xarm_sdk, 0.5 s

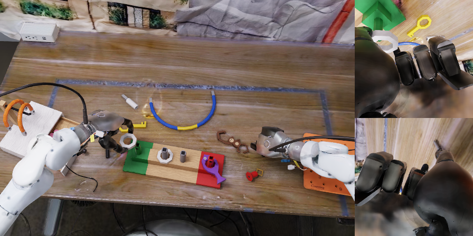R 533 -296 54, 46 -20 -87, -40 -92 0, 27, tips 0 -143 243, -1 -180 243, 9 -146 145, 33 -145 138, 48 -147 128. L 477 166 131, -3 -26 -96, 99 -10 0, 48, tips -41 141 234, -40 201 233, -13 155 133, 7 158 128, 24 168 121. Camera -8 -32 1105, 51 4 -86, 8 -100 0
right.set_servo_cartesian([533.4, -295.8, 54.2, -179.9, -29.7, -23.4])
right.set_gripper_position(240)
right.move_thumb(-0.5, -143.1, 243.1)
right.move_index(-0.7, -179.7, 243.4)
right.move_middle(9.0, -145.7, 144.6)
right.move_ring(32.9, -145.4, 137.7)
right.move_little(48.2, -147.3, 128.2)
left.set_servo_cartesian([477.0, 166.1, 130.9, 180.0, 15.3, 84.1])
left.set_gripper_position(430)
left.move_thumb(-40.8, 141.3, 233.5)
left.move_index(-40.3, 200.5, 233.3)
left.move_middle(-12.9, 155.2, 133.2)
left.move_ring(7.2, 158.4, 128.1)
left.move_little(23.7, 168.3, 120.8)

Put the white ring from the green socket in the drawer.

right.set_servo_cartesian([533.5, -295.9, 54.1, -180.0, -29.8, -23.4])
right.set_gripper_position(263)
right.move_thumb(-0.4, -143.2, 243.0)
left.set_servo_cartesian([472.0, 230.2, 114.5, 179.8, 14.9, 87.1])
left.set_gripper_position(0)
